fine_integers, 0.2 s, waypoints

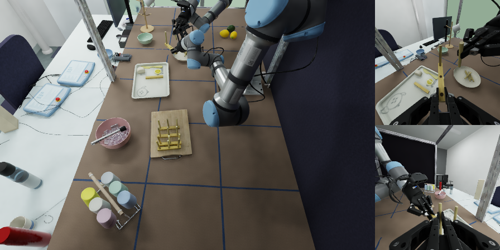R 494 -116 323, 39 87 -28, 92 -40 4, 8. L 494 -24 245, 47 -59 -66, -78 -63 0, 18. Camera 357 1109 1015, 3 -57 -82, -100 -4 -1
49368,-11583,32306,-17488,-11833,-13397,823,49437,-2394,24510,23215,-11153,10568,1801

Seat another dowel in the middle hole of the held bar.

51035,-7769,31856,-17452,-11026,-13684,27,49433,-2387,24497,23213,-11147,10572,21
